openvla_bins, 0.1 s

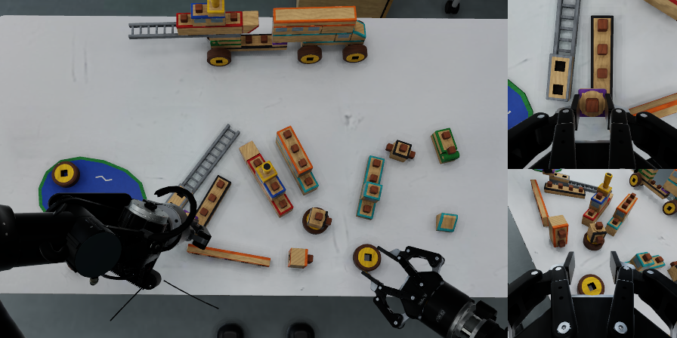R 210 163 877, -65 -42 63, 54 -84 0, 46. L -126 96 947, 12 3 99, 87 47 -12, 30. Camera 1005, 0 -26 -97

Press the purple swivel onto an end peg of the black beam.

128 128 128 128 128 128 134 129 129 129 128 128 128 0
